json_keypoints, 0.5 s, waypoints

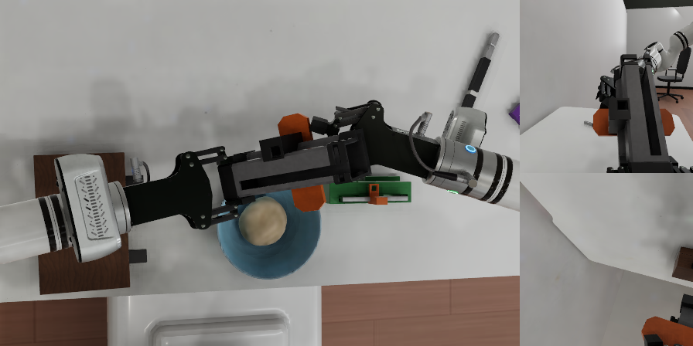R 356 -9 214, 28 94 -21, -91 19 -37, 0. L 291 82 181, 22 -95 -21, -97 -22 1, 44. Camera 303 205 854, 0 -22 -98, 1 -98 22
{"right": {"points": [322.8, -121.1, 240.2, 365.3, -10.7, 218.2, 347.1, -6.9, 210.8]}, "left": {"points": [265.0, 196.0, 206.1, 260.0, 74.5, 180.9, 322.4, 88.8, 180.4]}}

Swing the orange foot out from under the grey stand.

{"right": {"points": [315.0, -181.5, 241.0, 356.1, -70.6, 218.2, 337.9, -67.2, 210.7]}, "left": {"points": [264.8, 195.8, 206.4, 281.5, 79.4, 180.7, 301.0, 83.9, 180.6]}}
